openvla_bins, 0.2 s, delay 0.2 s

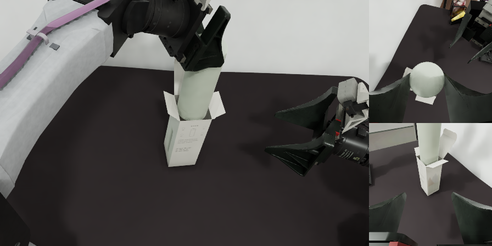R 174 15 632, -92 -36 14, 36 -70 61, 87. L 42 -124 554, 78 0 63, 41 76 -51, 59. Camera 687, 17 -59 -79

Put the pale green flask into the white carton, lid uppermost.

128 128 128 128 128 128 255 125 137 140 129 129 129 54
